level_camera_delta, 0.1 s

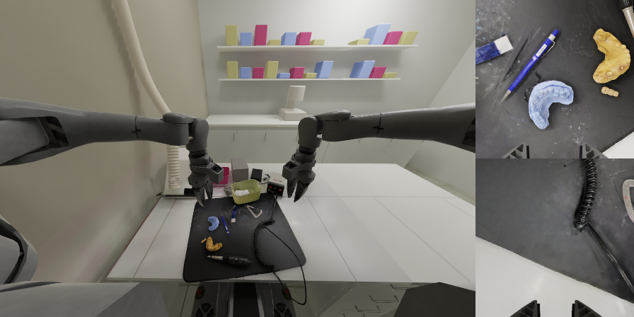R 256 467 442, 0 100 0, -53 0 85, 23. L -143 467 423, 0 100 0, -47 0 -88, 36. Base. Camera 646, 0 50 86, 100 0 0

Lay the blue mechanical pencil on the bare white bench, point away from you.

R500500500500500500499 L500500500500500500501 B510500500
